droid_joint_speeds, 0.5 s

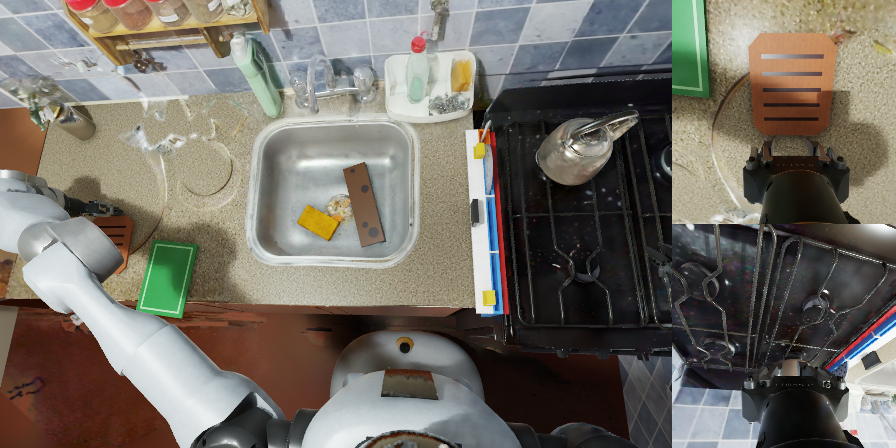R joints -158 40 114 128 -110 36 23, 325 -459 533, 68 17 -71, -25 97 0, 23. L joints 140 40 9 -36 41 -20 -61, 447 777 420, 20 0 -98, -1 100 0, 55. Camera 148 7 1363, 26 16 -95, 3 -99 -16

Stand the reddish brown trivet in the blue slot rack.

[0.00, 0.00, 0.00, 0.00, 0.00, 0.00, 0.00, 0.77, 0.03, -0.01, -0.02, 0.01, -0.01, 0.00, 0.01, 0.46]
